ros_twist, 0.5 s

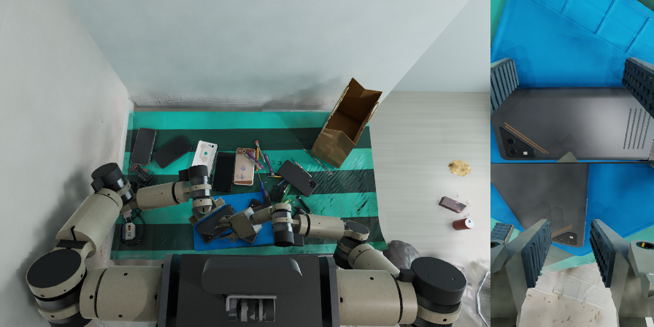R 176 98 35, -17 65 -74, -81 -52 -27, 31. L 251 150 13, 6 5 -100, 58 -81 0, 76. Camera 72 13 1226, 30 0 -95, 2 -100 1

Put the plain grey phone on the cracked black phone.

right_twist: {linear: {x: 0.002, y: 0.001, z: -0.010}, angular: {x: 0.00, y: 0.00, z: 0.00}}
right_gripper: {position: 0.030}
left_twist: {linear: {x: -0.003, y: -0.003, z: -0.012}, angular: {x: 0.00, y: 0.00, z: 0.00}}
left_gripper: {position: 0.076}
